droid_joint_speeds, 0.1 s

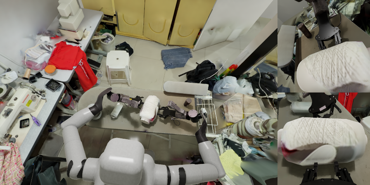R joints 16 62 -23 -96 39 15 60, 415 -191 57, 24 83 -49, 95 -30 -4, 37. L joints -59 33 67 -85 -17 5 -49, 468 -61 70, 11 -82 -57, -87 20 -46, 0. Camera 19 -47 1144, 45 2 -89, 7 -100 2

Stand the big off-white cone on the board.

[0.01, -0.05, -0.01, -0.02, 0.03, 0.02, -0.01, 0.49, 0.01, -0.03, 0.01, -0.10, 0.04, 0.03, 0.02, 1.00]
